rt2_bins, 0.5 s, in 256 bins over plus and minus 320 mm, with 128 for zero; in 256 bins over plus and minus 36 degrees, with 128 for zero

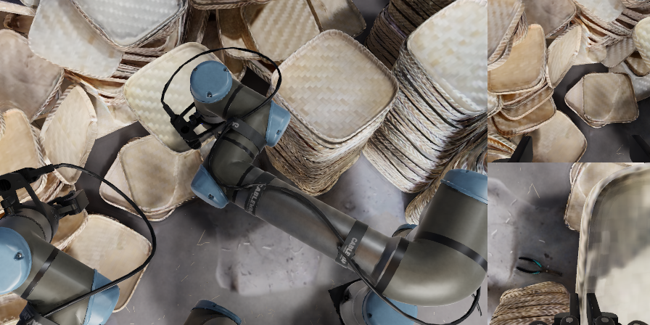R 518 -20 463, 6 2 -100, 94 33 6, 10. L 407 330 676, 48 2 -88, 2 -100 -1, 87. Camera 116 53 1541, 27 -10 -96, -33 -94 0

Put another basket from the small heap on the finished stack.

0 128 122 169 126 128 136 255 128 128 128 128 128 128 1
